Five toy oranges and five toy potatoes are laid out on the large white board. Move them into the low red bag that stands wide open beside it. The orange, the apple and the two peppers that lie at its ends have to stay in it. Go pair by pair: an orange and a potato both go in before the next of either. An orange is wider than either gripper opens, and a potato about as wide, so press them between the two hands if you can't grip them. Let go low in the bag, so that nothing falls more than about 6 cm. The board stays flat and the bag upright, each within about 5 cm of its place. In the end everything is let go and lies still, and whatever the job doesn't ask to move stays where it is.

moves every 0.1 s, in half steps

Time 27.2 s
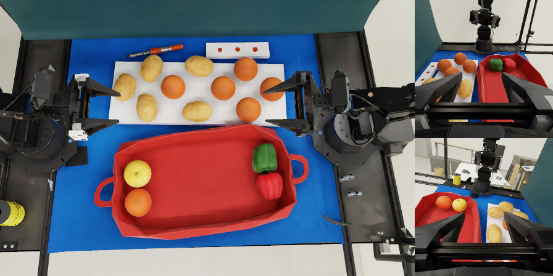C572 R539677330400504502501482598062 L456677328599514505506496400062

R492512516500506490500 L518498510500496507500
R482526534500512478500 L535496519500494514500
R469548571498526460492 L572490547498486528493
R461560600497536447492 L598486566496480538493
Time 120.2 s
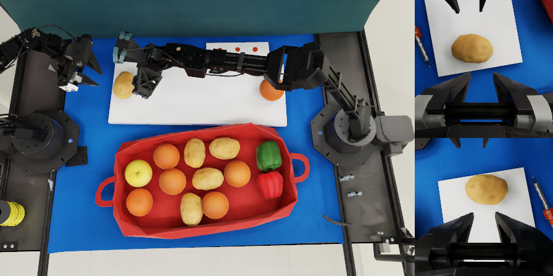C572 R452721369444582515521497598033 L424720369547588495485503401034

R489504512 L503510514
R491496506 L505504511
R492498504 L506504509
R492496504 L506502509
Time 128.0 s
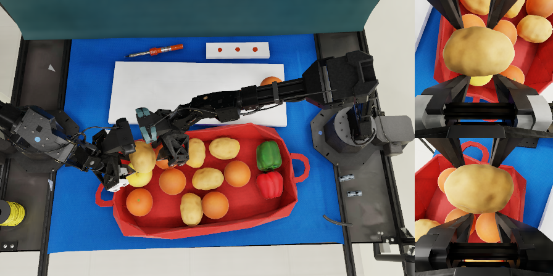C572 R471713307442577472466508594033 L457714297540592505542486410035

R544508392493482500500 L562486402502486494500
R544514392494488498500 L561490411502490494500
R540526399497494498500 L554504421504496493500
R539536408 L550514430504498493500
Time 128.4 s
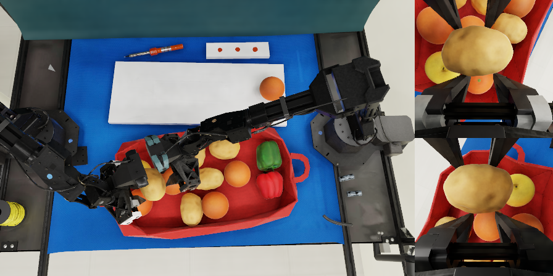C572 R477715290443575467461510591033 L463716279539592507547487413035

R531550426 L542528449503500492500
R527560443 L537536463503500492500
R519570462 L531538480503500492500
R516580472502498494500 L528538490503500492500
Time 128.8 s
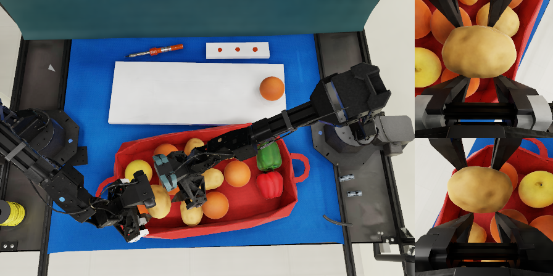C572 R480721281442574467460510591033 L466724271539592508547488412035

R512580482503498492500 L526530498501500491500
R511574488501500491500 L524526504500500493500
R508562491500500493500 L520518509502500494500
R508556496500500493500 L517514514503500495500
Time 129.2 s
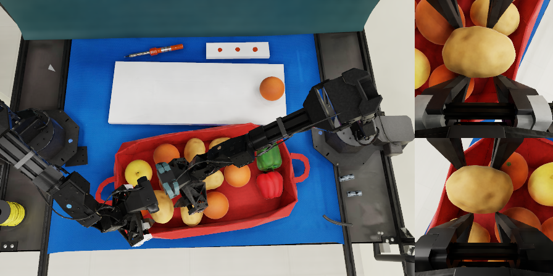C572 R481728279442574466459510591033 L467730269539592507547486413035

R514542500502500494500 L509504511504500493500
R524536504502500494500 L503496509503500492500
R530522509500500493500 L496480507502502494500
R537510510501498491500 L489470505
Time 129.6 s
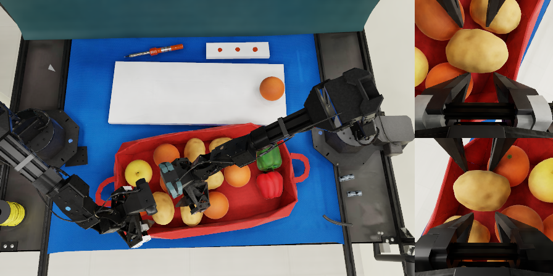C572 R483729280442574467460510591033 L466731268540592507547487413034

R529512507501498491500 L494470508
R518516505500498493500 L505476511502500494500
R509514504 L508482513
R511512502 L512482515502500494500
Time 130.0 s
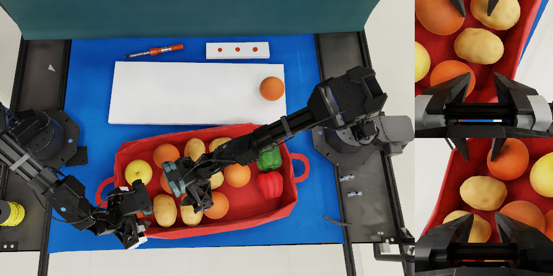C572 R484729280443575466460510591033 L464730267539592508547487413034

R509512504 L511482512502500494500
R509514504 L511482512502500494500
R506510502 L509486511
R504508501 L508492510
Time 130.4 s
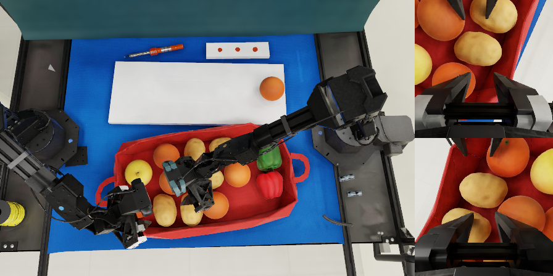C572 R485730281444576466460511591033 L465728268541591508546487412034

R503506499 L505496506
R503506499 L504498505
hold
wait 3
R500480500 L500478500
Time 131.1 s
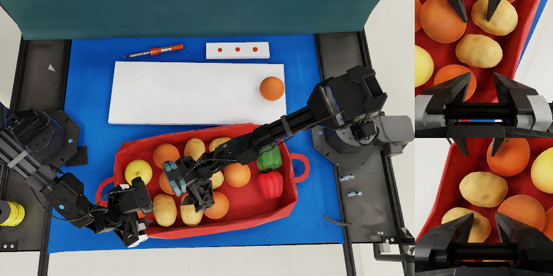C572 R486731281445576466460511591033 L465727269542590508546487412034

R500456500 L500456500
R516420518502502501500 L520426521
R530390537503504502500 L539406539499502497500
R564414577504506501500 L574430579502504494500
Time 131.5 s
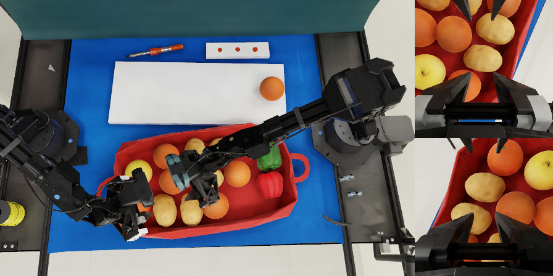C572 R491719284446577468461511591033 L469716275542590509544489411034

R594460610508508496500 L597464607503506492500
R609488625509512494500 L612490624503508492500
R615498626509512494500 L616496627503508492500
R615502622507512493500 L614502624503508492500
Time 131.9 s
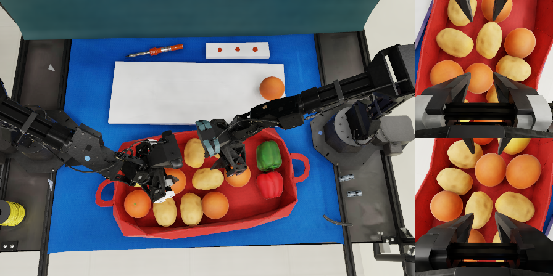C572 R509715306446580475467507594033 L487714298546588511538491408034

R618506621506512492500 L615506622503510492500
R617508620507512490500 L615508622503510492500
R617510620507512490500 L618508626503508492500
R617510620507512490500 L618506626504508491500
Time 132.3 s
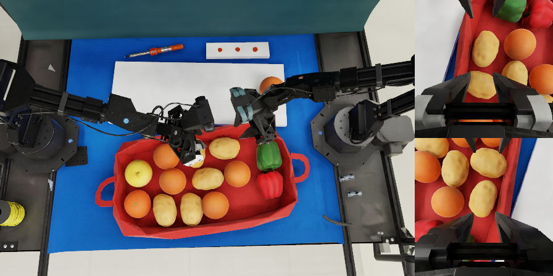C572 R530714328447583483473502596033 L506715321549586511531494405034

R618512619505512489500 L619504624504508491500
R618512619505514489500 L620502625504508491500
R619514617503514488500 L619502627504508491500
R615514612502514487500 L616500625502508489500
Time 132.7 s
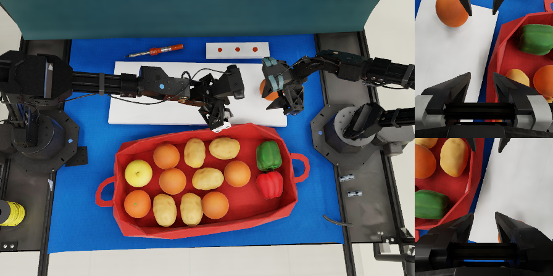C572 R550714350449586492479497598033 L525717345553584512525499403034

R612514610501512488500 L612502620502508489500
R595518591500510490500 L597502602501506491500
R583520578498510492500 L584502586501504491500
R554528549495506494500 L562508554500504493500
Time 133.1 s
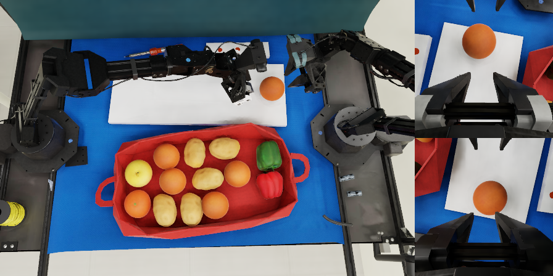C572 R566715367452588499485493599033 L540719364555582512521500402034

R534534532493504496500 L544510532500504493500
R514528512492502497500 L528502509500502493500
R504520501492502497500 L519492501500502493500
R499514497492502497500 L515486496499500494500
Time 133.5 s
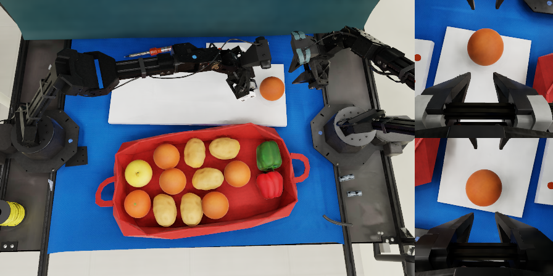C572 R569718370453588499486493599033 L542722367556582512520501402034

R499512494492500497500 L515484496499500494500
R499512494492500497500 L513484495499500494500
R498512496492500497500 L512484496499500494500
R499510497494502498500 L511486495
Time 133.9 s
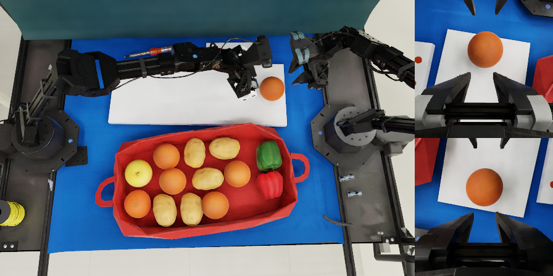C572 R570719370454589498486495599033 L544721367557581512520500402034

R498504499 L506492495
L504498498
L503498499
hold
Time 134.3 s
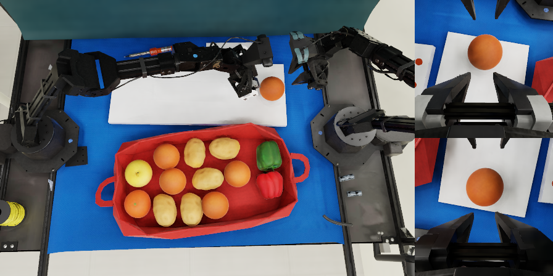C572 R570719370454589497487496599033 L544720367558581512520500402034

hold
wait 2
R500520500501498498500 L502520497499500497500
R500538500501498496500 L504538493502500494500
R500566500502498494500 L503572492502502494500
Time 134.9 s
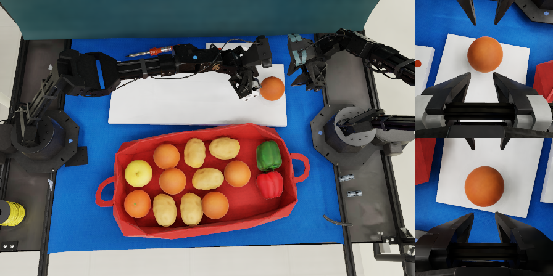C572 R569722370455589497487497599033 L545722368560579513521499402034

R501584498500498493500 L502596489
R504578498 L498590492
R504564498 L495576494
R502538497 L493546496
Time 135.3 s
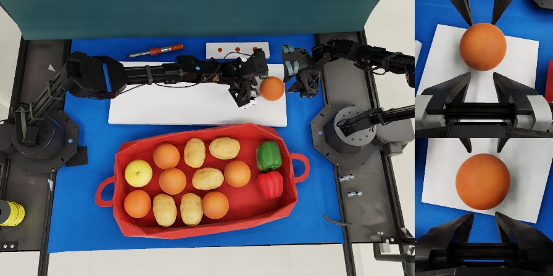C572 R569735371457590497486497599033 L547735367562578513521499402034

R502518497 L493524496
R502506497 L493514496
R502502497 L493512496
R503502495 L493512496
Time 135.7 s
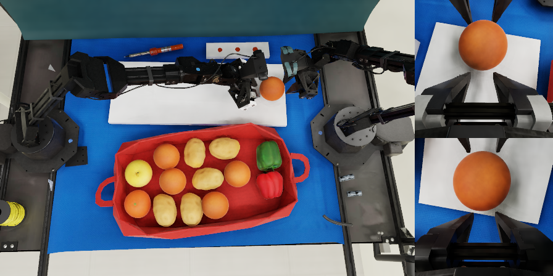C572 R569737371457590497487497599033 L546737367562578513521499402034

R503502495 L493512496
R489500495 L508508498
R475500495 L524504500
R472500495 L528496502
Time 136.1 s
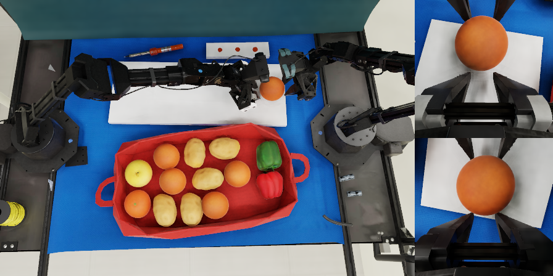C572 R568737369458591496485497599033 L548739366560579512520500402034

R474498499 L527486504
R484482506 L515456503
R489468505 L511424502
R491442506 L509392504501498491500
